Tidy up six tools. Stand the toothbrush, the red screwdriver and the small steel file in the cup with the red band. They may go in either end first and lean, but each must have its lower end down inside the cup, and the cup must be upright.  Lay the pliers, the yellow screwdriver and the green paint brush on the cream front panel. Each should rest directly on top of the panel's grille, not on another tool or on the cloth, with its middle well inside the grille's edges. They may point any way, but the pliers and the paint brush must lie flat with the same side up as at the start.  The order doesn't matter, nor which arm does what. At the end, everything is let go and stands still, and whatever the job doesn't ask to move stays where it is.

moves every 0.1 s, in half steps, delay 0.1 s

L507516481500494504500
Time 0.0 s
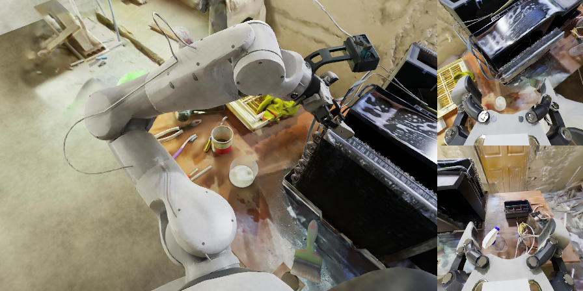C556 R650619193578526557559500419127e575670127 L564612343580560507509500400126e448615345

L513532461498486511500
L517542443498482515486
L518542438498478515486
L514526453498488508491e522458502
L515532455498482508485e498408468
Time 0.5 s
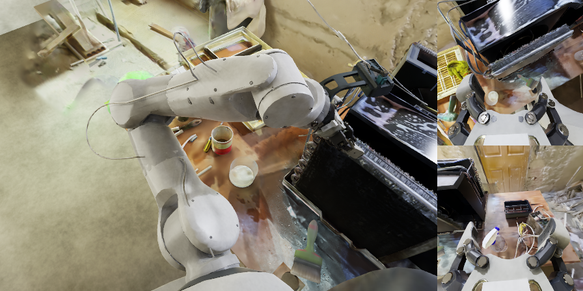C556 R650619193578526557559500419127e575670127 L567620334572567517524499403113e458613350

L513544454501474514486
L511538462501482514491
L512538463500486512485
L515546455497482512486
L513552450498484515492e547408449
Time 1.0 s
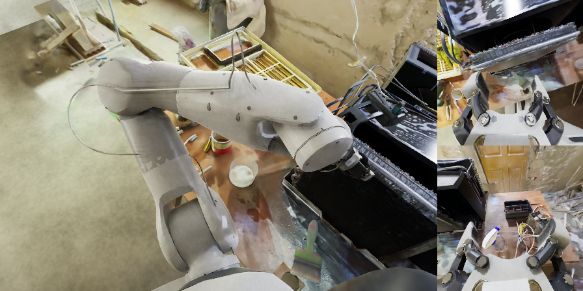C556 R650619193578526557559500419127e575670127 L570628324562574528542498409090e462592342

L514554453497488512485e540408433
L512554463500490512486
L511558462498490511491
L508536475499496506500e529456454
L506538478500496507486e532462458
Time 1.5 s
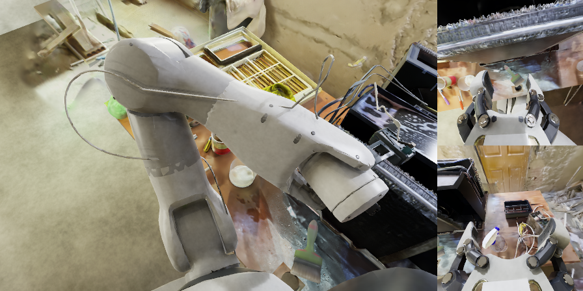C556 R650619193578526557559500419127e575670127 L574642312551580530551499414072e474574330

L507550472498492508487
L510562464498494511492
L507540476499498506500e535468449
L505542480500496504486e530464434
L503554483500490504486
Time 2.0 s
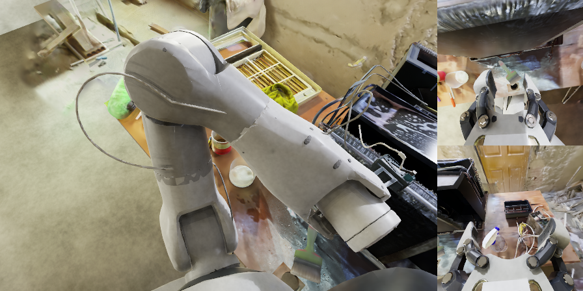C556 R650619193578526557559500419127e575670127 L576653304546584530555499417056e485566319

L503570476499492506492
L502544485500496504500e536478435
L498546492501494503500e533480424
L498558499503488499500
L495574497502486504500
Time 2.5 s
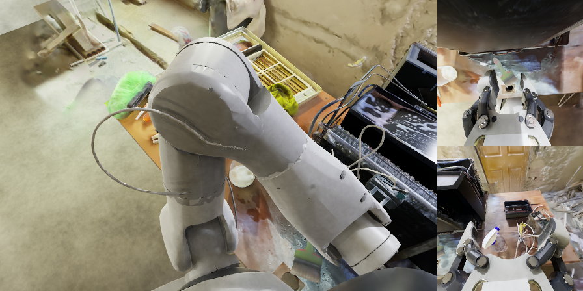C556 R650619193578526557559500419127e575670127 L577666300542585532562499421045e496561304

L494548499502492504500
L491546507504490500500
L490558517505482496500
L480574523506482497500
L486546515505490499500e545512464
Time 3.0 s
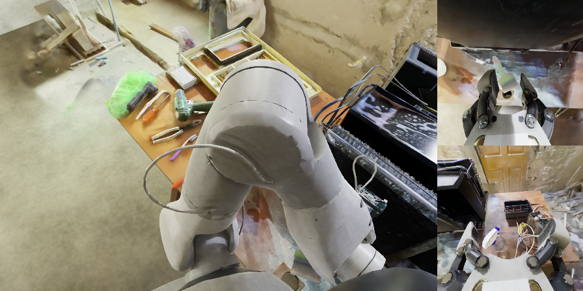C556 R650619193578526557559500419127e575670127 L576681302539583539572499430045e511562295

L484546516506486501500e549518459
L487556522508476495500
L485558521506478497500
L486556520505480499500
L492552518505480499500
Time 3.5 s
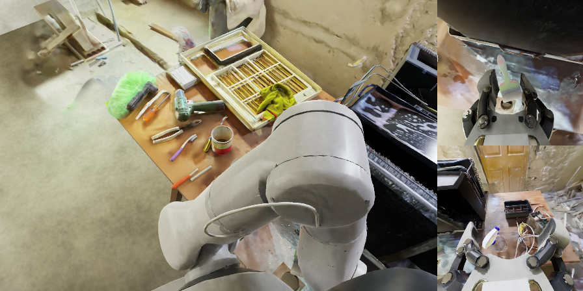C556 R650619193578526557559500419127e575670127 L572694307534580550583500444045e526569287

L490542513504486500500e554540518
L495534509503488499500e547536535
L494534503500488500500
L496530502500492500500
L497524505503494499500e528530531
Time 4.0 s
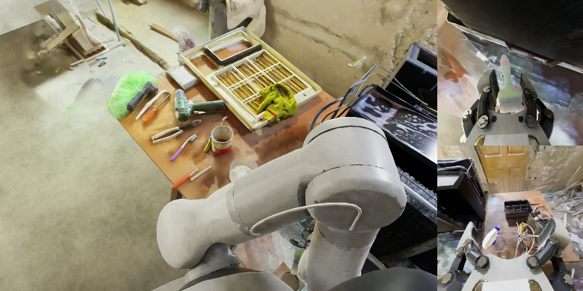C556 R650619193578526557559500419127e575670127 L570703310528578556589500455045e538577289

L497516505e522526541
L497516498
L499514497500498500500
L500512500
L499512502e513520529
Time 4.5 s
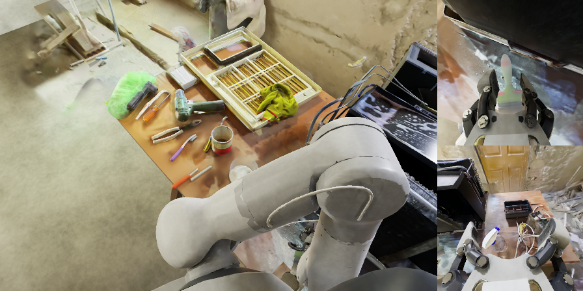C556 R650619193578526557559500419127e575670127 L570707310527577558590500457045e542582293

L499512502500498500500e514520536
L497514498
L501506498
hold
hold
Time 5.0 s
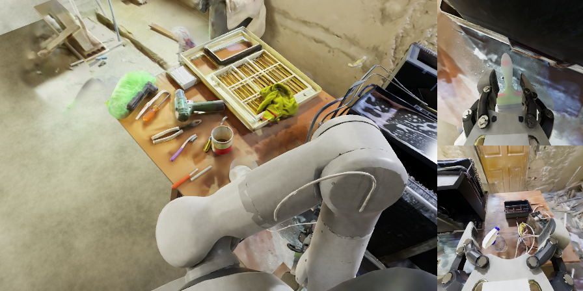C556 R650619193578526557559500419127e575670127 L570709311527577558591501458045e545586297

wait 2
L496512502
L494526503
L492528505
L496526502e519530516
L499520502e514526520
L496516500
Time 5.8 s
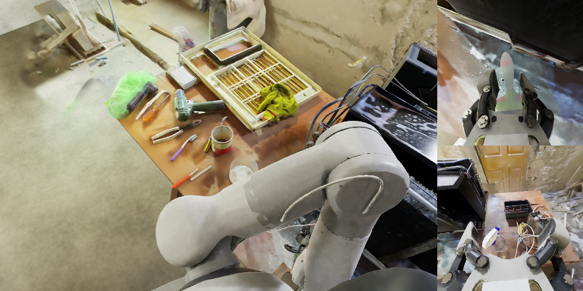C556 R650619193578526557559500419127e575670127 L569714311527576559591501458045e548590298

L498510499
L500508500
L500504500500498500460
L500502500500498500460e502506508
L500500500500500500468e502504508
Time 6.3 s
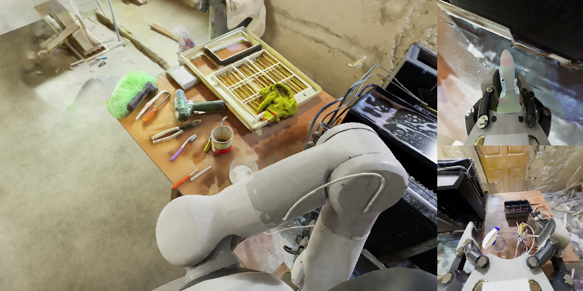C556 R650619193578526557559500419127e575670127 L569716311526577558591500459027e549593300

L500500500500500500478
L500500500500500500478
L498500499500500500478
L498490499
L500480500
L502466501
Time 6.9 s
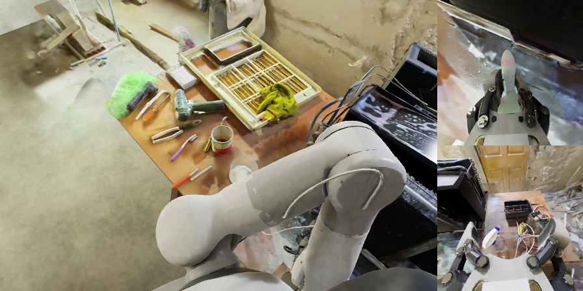C556 R650619193578526557559500419127e575670127 L569715311526577559591501459022e548592301

L500460500
L501462498
L501466498
L503480499e485488517
L502492501e495500516
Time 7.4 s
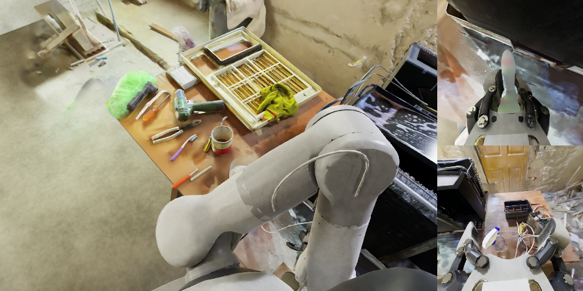C556 R650619193578526557559500419127e575670127 L569707311526577559591501459022e543585302

hold
hold
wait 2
L490482497492500505490
L482464494484500507490
L479454497476500509490
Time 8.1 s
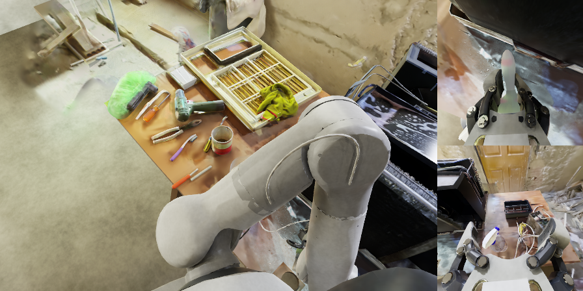C556 R650619193578526557559500419127e575670127 L567704311524580556591502459022e539583307

L471454494471498511490
L467454497468496511490
L465456496467498513490
L465458496464498514490
L465458496464496514490
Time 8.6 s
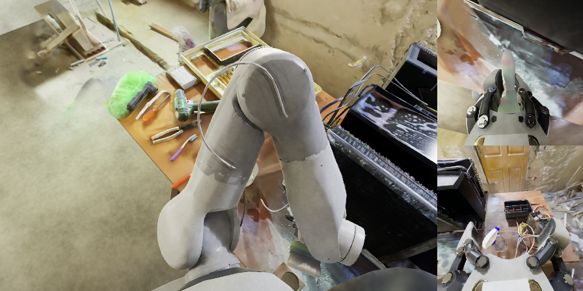C556 R650619193578526557559500419127e575670127 L558694309512594531591502458022e514575325

L460458502464498514490e388514557
L455458506465500512490e385528553
L447464522472502512490
L445470526476506509490
L443472529481504509490e416484474
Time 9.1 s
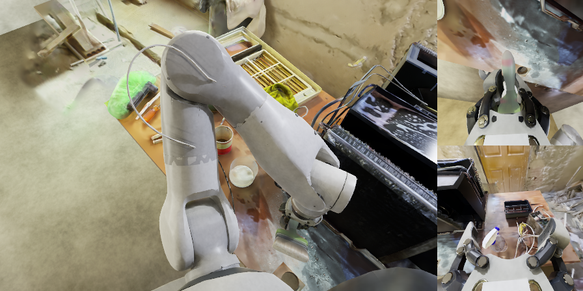C556 R650619193578526557559500419127e575670127 L546685310500600502588501453022e486580339

L445476535486506508490e419496480
L445480542490508506490
L443482538489508503490
L465490524493504500490e467472453
L465492528496506502490e484454437
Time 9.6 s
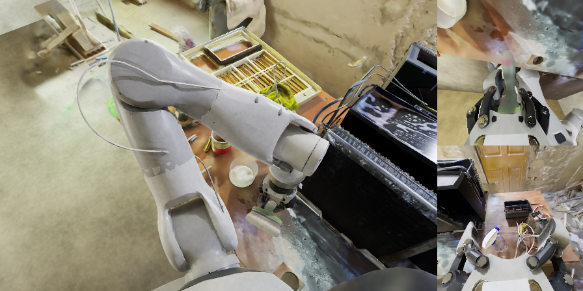C556 R650619193578526557559500419127e575670127 L532680319494599491584500445022e467580334

L447492543500510504490
L441490549498510503490
L463492532
L465494533500504500490
L454494543501512498490
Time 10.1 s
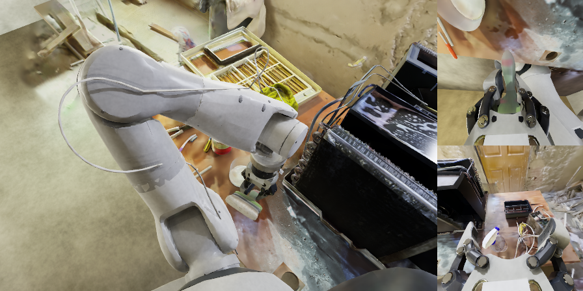C556 R650619193578526557559500419127e575670127 L521678327491599490578501437022e461574323

L446494549501512498490
L465496533
L465496535501506498490
L455496545504512498490
L448496553504510498490
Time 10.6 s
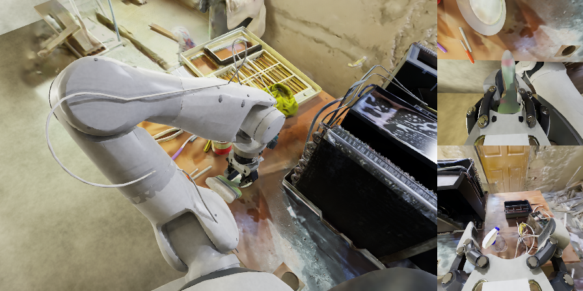C556 R650619193578526557559500419127e575670127 L510677338491599492570501428022e454573316

L466498534
L470498538502504497490
L464498553503510495490
L458498563503508495490
L471500541
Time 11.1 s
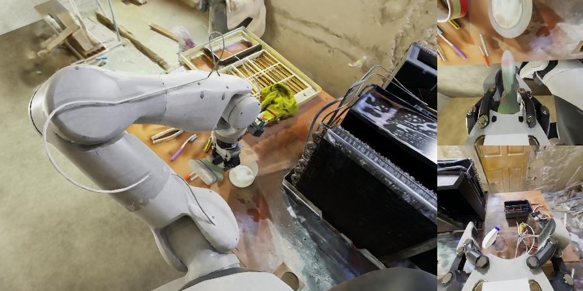C556 R650619193578526557559500419127e575670127 L501677350493600496562501422022e450574312

L477502542503502495490
L477504558506508494490
L473504570507506492490
L484502544503502495490e486518512
L490504545503500495490e487520518
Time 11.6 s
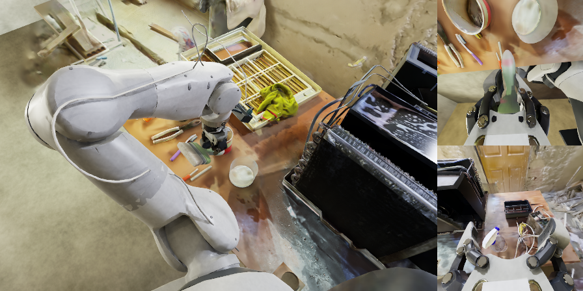C556 R650619193578526557559500419127e575670127 L495678363497600500558501418022e448577314

L494508561505502491490
L491508574506500490490
L495504548504500493490
L499506548504498493490
L507510562506498490490
